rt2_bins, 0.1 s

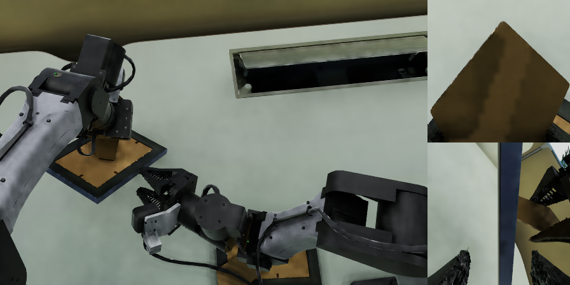R 241 142 116, 64 75 -15, 47 -23 85, 49. L 356 199 132, 32 3 -95, -14 -99 -8, 52. Camera -44 51 855, 43 -5 -90, -12 -99 0

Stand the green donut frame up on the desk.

0 128 128 128 128 128 128 122 128 128 128 128 128 128 143
